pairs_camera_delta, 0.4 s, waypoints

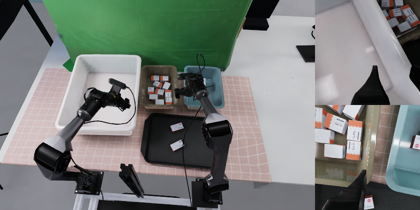R 159 -53 1070, -4 25 97, 99 -10 7, 89. L -174 -19 955, 23 4 97, 89 39 -23, 54. Camera 1029, 1 -51 -86

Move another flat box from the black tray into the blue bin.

R: position x=-44 y=+140 z=-49 rotation rx=-7.8 ry=-3.8 rz=-10.8 grip=+1 | L: position x=+0 y=+0 z=+0 grip=+1
